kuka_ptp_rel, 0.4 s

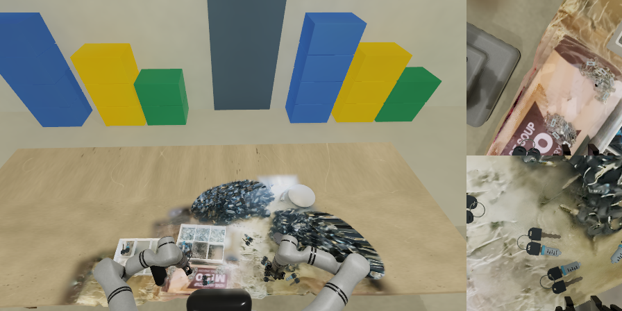R joints 47 59 -125 -116 -92 -87 273, 241 -231 86, -2 3 -100, -46 -89 -2, 25. L joints -51 -81 111 114 107 104 -11, 283 158 100, 9 -9 -99, 87 48 4, 25. Camera -42 -28 1208, 68 -3 -73, -3 -100 1

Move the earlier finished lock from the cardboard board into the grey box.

R: PTP_REL {A1 -10.10, A2 -4.72, A3 5.41, A4 2.20, A5 0.84, A6 1.38, A7 4.82}
R: GRIP(24.8)
L: PTP_REL {A1 -7.16, A2 -6.56, A3 3.41, A4 0.14, A5 -0.29, A6 0.31, A7 -0.16}
L: GRIP(25.4)
